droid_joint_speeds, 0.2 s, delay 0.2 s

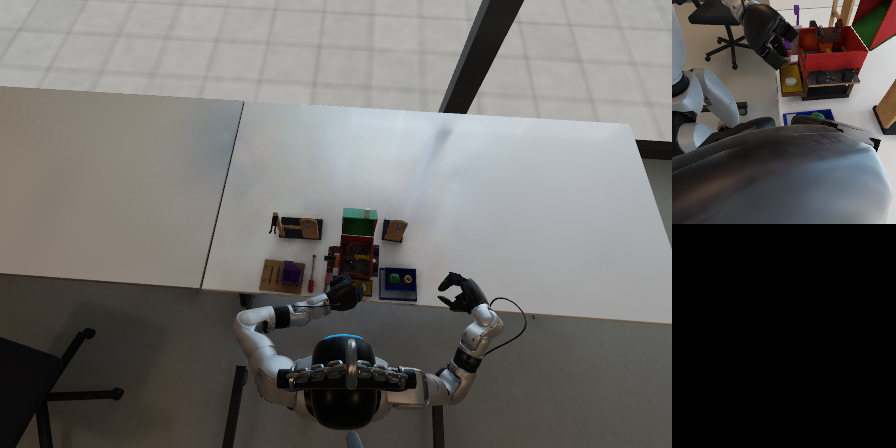R joints 1 -43 -40 -9 -8 21 62, 238 -276 181, 11 86 -49, 99 -13 -2, 13, tips -29 72 132, -26 89 124, -56 39 53. L joints -51 41 -87 -10 80 15 1, 277 -10 69, 50 -1 -87, -4 -100 -1, 16, tips 28 71 127, 29 94 123, 58 42 50. Camera 26 15 1137, 40 1 -92, 3 -100 0

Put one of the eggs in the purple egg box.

[0.00, 0.00, 0.00, 0.00, 0.00, 0.00, 0.00, 0.79, 0.000, 0.000, 0.000, 0.000, 0.000, 0.000, 0.000, 0.000, 0.000, 0.44, 0.79, 0.05, 0.05, 0.02, 0.38, 0.95, 1.00, 0.000, 0.000, 0.000, 0.000, 0.000, 0.000, 0.000, 0.000, 0.000]
